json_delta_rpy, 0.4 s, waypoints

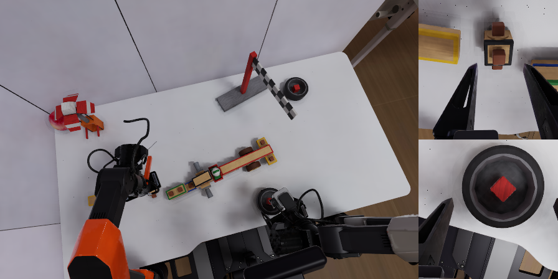R 123 -114 70, 48 12 -87, 25 -97 1, 92. L 282 265 70, 1 0 -100, 15 -99 0, 43. Camera 177 86 823, 27 -7 -96, -26 -97 0

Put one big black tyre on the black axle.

{"right": {"position": {"x": 4.5, "y": -0.2, "z": 0.0}, "rotation": {"roll": 0.1, "pitch": 6.8, "yaw": -7.0}, "grip": 0.89}, "left": {"position": {"x": -0.5, "y": -0.8, "z": -40.8}, "rotation": {"roll": -0.7, "pitch": -0.3, "yaw": 0.5}}}
